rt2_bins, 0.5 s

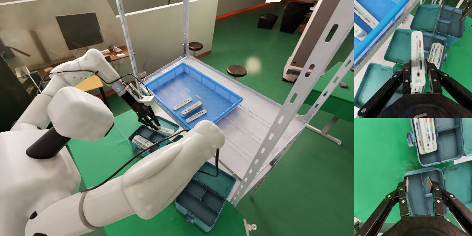R 419 -245 251, -1 24 -97, 100 6 0, 44. L 492 38 329, 31 -56 -77, -83 -55 6, 30. Camera 178 -517 1047, 44 54 -72, 77 -64 0

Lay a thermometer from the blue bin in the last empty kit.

0 128 128 128 128 128 128 144 86 51 70 126 126 63 207
